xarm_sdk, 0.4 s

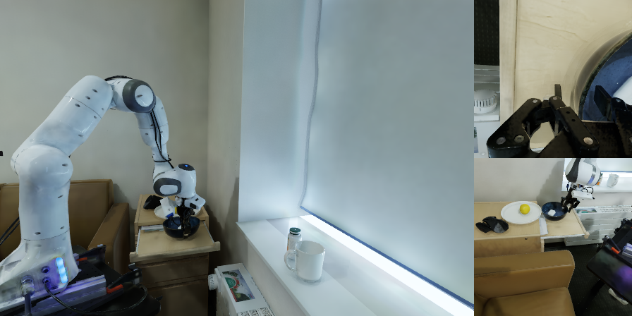R 537 54 197, 12 22 -97, 47 84 25, 44. Camera -207 -846 709, 78 61 -13, 62 -79 0
arm.set_servo_cartesian([537.0, 53.5, 197.1, 165.5, 0.0, 150.8])
arm.set_gripper_position(445)

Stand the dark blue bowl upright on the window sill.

arm.set_servo_cartesian([541.0, 52.1, 196.8, 164.5, -0.2, 150.9])
arm.set_gripper_position(7)
